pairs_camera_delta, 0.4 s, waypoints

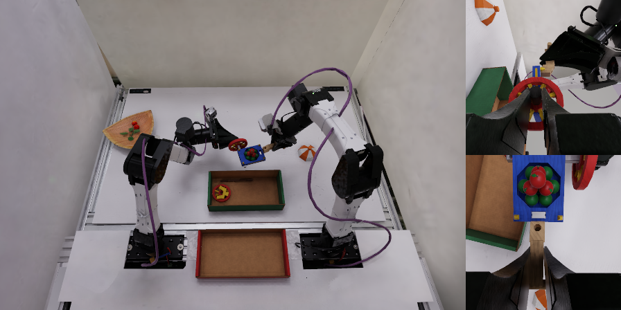R 143 -29 916, -66 51 55, -28 -84 46, 14. L 10 -59 958, 99 -16 4, -3 -45 -89, 15. Camera 937, -1 -51 -86

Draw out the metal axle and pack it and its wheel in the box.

R: position x=+1 y=+5 z=-3 rotation rx=-1.3 ry=+0.3 rz=-0.3 grip=-14 | L: position x=-8 y=-27 z=+12 rotation rx=-0.5 ry=-0.1 rz=-0.6 grip=-5
